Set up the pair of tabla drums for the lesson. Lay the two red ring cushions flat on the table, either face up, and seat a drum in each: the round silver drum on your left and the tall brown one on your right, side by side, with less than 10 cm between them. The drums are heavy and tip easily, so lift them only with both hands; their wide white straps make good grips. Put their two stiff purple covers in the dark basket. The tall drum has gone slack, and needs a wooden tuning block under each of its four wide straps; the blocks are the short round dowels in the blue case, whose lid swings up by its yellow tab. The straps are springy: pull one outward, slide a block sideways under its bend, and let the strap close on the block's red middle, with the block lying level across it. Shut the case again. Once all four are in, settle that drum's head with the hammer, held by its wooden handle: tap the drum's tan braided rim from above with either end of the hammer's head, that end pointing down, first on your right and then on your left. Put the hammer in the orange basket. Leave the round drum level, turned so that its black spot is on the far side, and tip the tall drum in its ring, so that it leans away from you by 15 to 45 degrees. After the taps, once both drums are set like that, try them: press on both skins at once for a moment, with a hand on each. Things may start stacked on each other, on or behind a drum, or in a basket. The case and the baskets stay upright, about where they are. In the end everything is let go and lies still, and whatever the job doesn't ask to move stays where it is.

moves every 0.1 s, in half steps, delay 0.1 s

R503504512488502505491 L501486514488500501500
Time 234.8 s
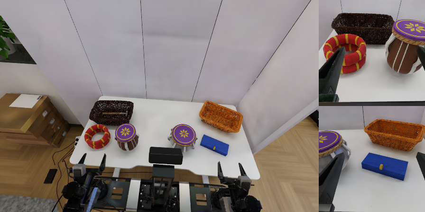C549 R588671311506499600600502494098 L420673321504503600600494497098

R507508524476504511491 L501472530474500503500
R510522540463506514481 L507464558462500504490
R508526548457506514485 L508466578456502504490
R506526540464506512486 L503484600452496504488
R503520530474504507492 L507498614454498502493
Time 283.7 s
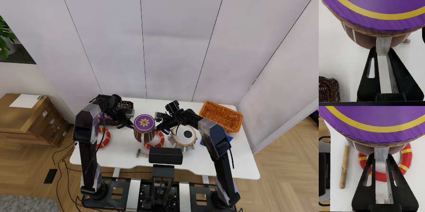C549 R498681363430571505509502600015 L464681367562578492491497400015

R556506509504504506490 L561516519506506496490
R532526505506506506490 L539536516508508496490
R510538500504508506490 L518548507504506496490
R500540496504506506490 L508550504502508496490
R496526496504504506490 L504536506504506496490
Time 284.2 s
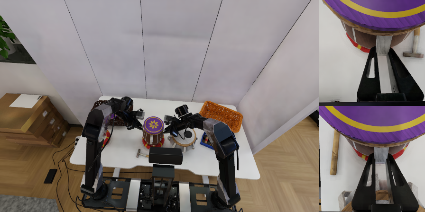C549 R509692364430571509514502599015 L474691370562577489486498401015

R494514500504502506490 L502524506
R494502502506500506490 L500510504
R494502500504500504490 L498510502
R494502500 L498508504
R494498502 L498502504
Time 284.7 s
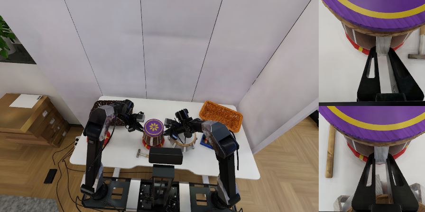C549 R509696364429569511517501599015 L475696370564576490484500401015

R494496502 L500502504
R494498502 L500502504
R494498502 L500502504
R492496504 L498502504
R494496504 L500502504
R494498502
R494498500502498502521 L500502504500500500522
R494498502502498502521 L498500504500500500522
R498500500500500500516 L498502502500500500517
L498498498
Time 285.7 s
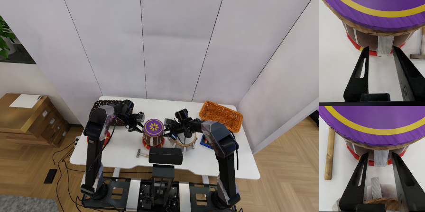C549 R508696364428568512516500599034 L475697371565576490484501401035

R516486497 L484480501
R530472495 L470466503
R534456498496504494494 L459446514514502491500
R538446506490510490494 L453432520529506485500
R521446513483516485484 L467448518545510478500
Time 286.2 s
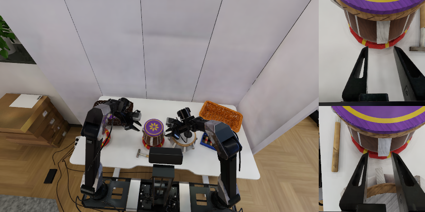C549 R512692363430571509517504598031 L470691372566575492481507402036

R507448518477520479487 L484472511553514474500
R489446523491522474482 L496492496555516475500
R479448527505522470488 L498498492555518477500
R479454517513516479490 L500498490555518477500
R482462511516514489500 L500498492555518479500
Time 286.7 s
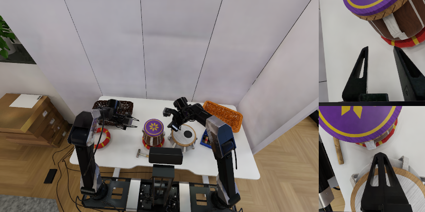C549 R513679368449585516537505593001 L468685375582556514474557422036

R496482500508510494500 L501498488555520477495
R498490496 L501496486553522476495
R502494498 L499498482551522476500
L499498480549522474500
L495496470547522476500
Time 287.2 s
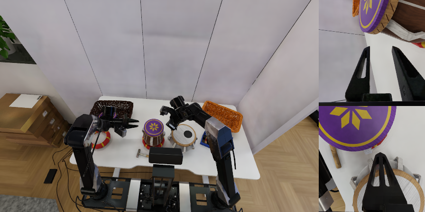C549 R512677369454586522542499591000 L469681372595527518480592467032

L490496462547520480500
L490492464537514486500
L493496468526510491500
L495498482514506495500
L498504494
